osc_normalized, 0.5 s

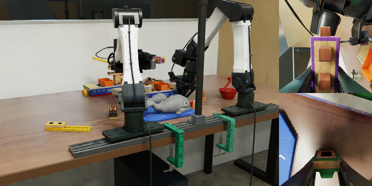R 300 -167 20, 24 7 -97, 29 -96 0, 31. L 361 -34 206, 6 -100 1, -1 -1 -100, 32. Camera -784 651 379, 86 -46 -24, -47 -88 0

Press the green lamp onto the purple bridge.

[-0.064, -0.018, 0.244, -0.002, 0.015, -0.006, 0.59, 0.010, -0.092, 0.003, -0.001, -0.004, 0.006, 0.60]
